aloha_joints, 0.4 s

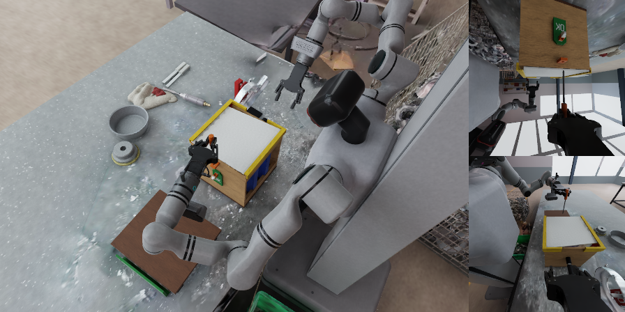R joints 25 47 -99 -105 -54 -74 122, 258 -156 272, 3 64 -77, 100 -4 0, 59. L joints -17 -89 61 67 58 103 76, 332 178 352, 22 -97 -6, 98 22 0, 14. Camera -27 595 1090, 31 -46 -83, -83 -56 0
[-0.304, -1.554, 1.056, 1.175, 1.009, 1.790, 1.320, 0.21, 0.431, 0.817, -1.730, -1.839, -0.946, -1.300, 2.125, 0.92]

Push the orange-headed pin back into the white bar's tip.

[-0.296, -1.580, 1.069, 1.147, 1.027, 1.796, 1.375, 0.00, 0.431, 0.817, -1.730, -1.839, -0.946, -1.300, 2.125, 0.93]
